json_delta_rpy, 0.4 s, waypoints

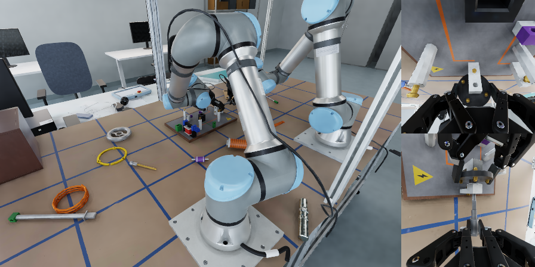R 568 -237 67, 50 2 -87, 87 3 50, 18. L 569 -141 59, 3 -71 -70, 100 3 1, 70. Camera -235 641 579, 66 -52 -54, -63 -78 -1

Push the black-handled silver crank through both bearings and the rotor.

{"right": {"position": {"x": -0.3, "y": 4.9, "z": 0.0}, "rotation": {"roll": -0.1, "pitch": 0.0, "yaw": -0.1}, "grip": 0.00}, "left": {"position": {"x": 0.0, "y": 0.0, "z": 0.2}, "rotation": {"roll": 0.0, "pitch": 0.1, "yaw": 0.0}, "grip": 0.35}}
